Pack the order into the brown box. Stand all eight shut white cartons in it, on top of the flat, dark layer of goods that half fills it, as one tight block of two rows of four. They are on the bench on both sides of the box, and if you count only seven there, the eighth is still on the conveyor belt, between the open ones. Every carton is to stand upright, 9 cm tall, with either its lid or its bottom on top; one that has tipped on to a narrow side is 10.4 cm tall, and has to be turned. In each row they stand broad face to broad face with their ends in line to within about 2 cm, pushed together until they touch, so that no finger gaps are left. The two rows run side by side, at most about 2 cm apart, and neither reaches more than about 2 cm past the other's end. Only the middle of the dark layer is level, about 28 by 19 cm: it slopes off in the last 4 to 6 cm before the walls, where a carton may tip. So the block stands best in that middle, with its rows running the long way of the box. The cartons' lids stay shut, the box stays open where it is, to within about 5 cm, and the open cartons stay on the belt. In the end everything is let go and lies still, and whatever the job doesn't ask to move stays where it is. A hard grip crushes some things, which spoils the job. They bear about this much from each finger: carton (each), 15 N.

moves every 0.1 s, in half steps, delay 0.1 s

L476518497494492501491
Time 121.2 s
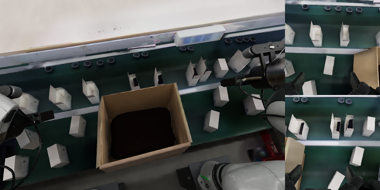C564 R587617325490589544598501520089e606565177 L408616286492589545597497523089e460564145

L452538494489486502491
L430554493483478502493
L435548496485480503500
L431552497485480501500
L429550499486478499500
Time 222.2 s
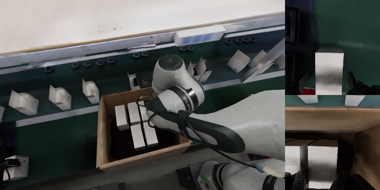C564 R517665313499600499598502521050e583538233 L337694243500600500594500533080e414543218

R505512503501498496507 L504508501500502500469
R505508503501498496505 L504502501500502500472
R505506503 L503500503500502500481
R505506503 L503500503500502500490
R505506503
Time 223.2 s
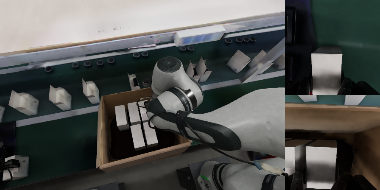C564 R517666313500600499597500523057e583538235 L337695244500600500595500532049e413543219

hold
R500466502 L501468496
R500432500 L501434496
R513396505500500500524 L527398508
R532368505500500500524 L557372521
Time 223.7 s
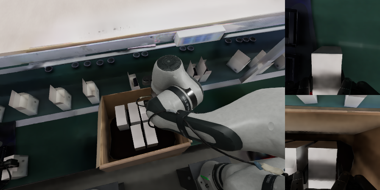C564 R517662314500600501598500522059e584538232 L337691245499600500595501531049e417542215

R561366509498500500521 L591368534500500498500
R584376510498498502512 L618376540
R567416501 L599414524
R543450493496494501500 L567448504
R518476483494494501500 L536474485
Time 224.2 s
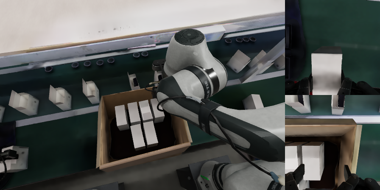C564 R527644319501600503598499519081e589538222 L349673253500600502596499530049e431538203

R506490481494494501500 L517490479494498501500
R504494482494494501500 L511494480492498500500
R504494482494494501500 L506494481494498501500
R501492486495494503500 L505492487
R500492490495496503500 L502492490
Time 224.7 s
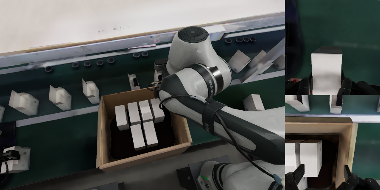C564 R529643318501600501598498521081e589539220 L352671252500600500595500530049e435537199

R497492493 L502494492
R497494495 L501496496
R496496499
hold
hold
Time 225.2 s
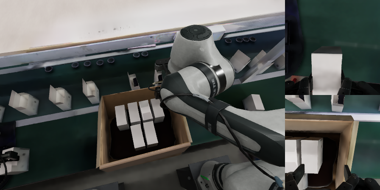C564 R529642317500600500598500522081e590539219 L352670251500600500595500530049e436537198

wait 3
R521496507500502500500 L522488511
R546490512 L544472524
R568482519500504500500 L566458533
R562484516 L557460529
R572490516 L563456528
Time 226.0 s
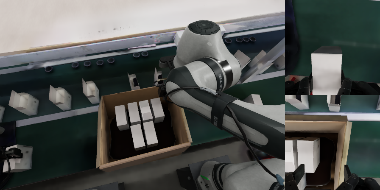C564 R534639319498600498598502520081e591539219 L359667255500600499595500530049e440538195

R581498516505504495500 L569456530502502500500
R595506517505504495500 L578454536
R581508512505504495500 L565464531
R584512510505502495500 L568464533
R588516511506502493500 L572462534504502499500
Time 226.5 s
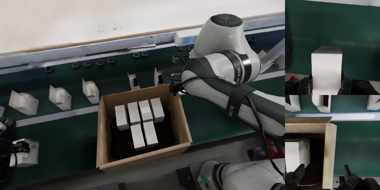C564 R545639322497600498598503518081e593540217 L369660259499600498596501529049e448539188

R595518513506504493500 L583458541
R579518511506504493500 L570466536
R581520512505502495500 L576464537505502497500
R583522514505502495500 L580464536505502495500
R593526516508502493500 L589460542505502495500
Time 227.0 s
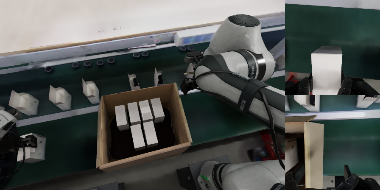C564 R559641324497600497599503516081e593540215 L381653264498600497596503528049e454541181

R577522515508502493500 L576468537507502495500
R578524517508502493500 L578466536507502495500
R580526520509502496500 L585464533507502495500
R589530522509504496500 L595460535505502495500
R574528518509502496500 L579466532505502495500
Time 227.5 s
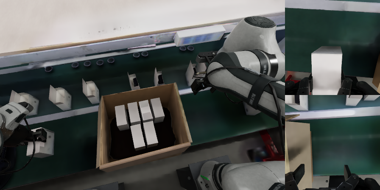C564 R572644326497600496599503513081e594540215 L394647269497600497596503527049e458544175

R576530517508502493500 L581466530506502493500
R578530519508502493500 L585462531506502493500
R587534521508502493500 L595458533506502493500
R573530520507502495500 L579462532506502493500
R576532519505502495500 L583460531506502493500
